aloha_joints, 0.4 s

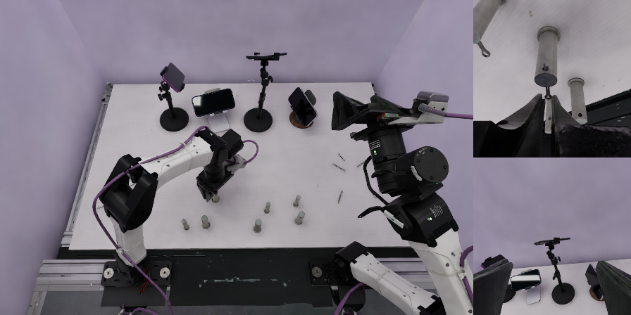R joints 30 42 70 -11 23 11, 240 -234 495, 96 10 28, 19 -93 -30, 86. L joints -43 106 79 -64 0 -1, 219 99 71, -1 1 -100, -67 -74 0, 6. Camera -183 13 960, 52 0 -85, 0 -100 0
[-0.751, 1.845, 1.387, -1.119, 0.007, -0.010, 0.07, 0.532, 0.736, 1.220, -0.185, 0.400, 0.195, 1.00]

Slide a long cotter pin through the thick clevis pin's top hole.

[-0.751, 1.865, 1.408, -1.120, 0.006, -0.011, 0.00, 0.532, 0.736, 1.220, -0.185, 0.400, 0.195, 1.00]
